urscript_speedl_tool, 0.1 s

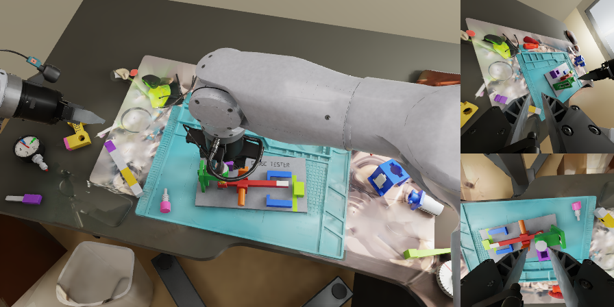R -11 656 331, -2 100 3, -96 -3 28, 33. L -273 623 411, 68 71 16, 67 -52 -52, 19. Camera 790, 0 88 48, 100 0 0

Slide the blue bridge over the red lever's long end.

speedl(in_tool([-0.046, -0.146, -0.046, -0.10, -0.22, -0.26]), a=5) # right
rq_move(149) # right
speedl(in_tool([0.000, 0.000, 0.000, 0.00, 0.00, 0.00]), a=5) # left
rq_move(197) # left
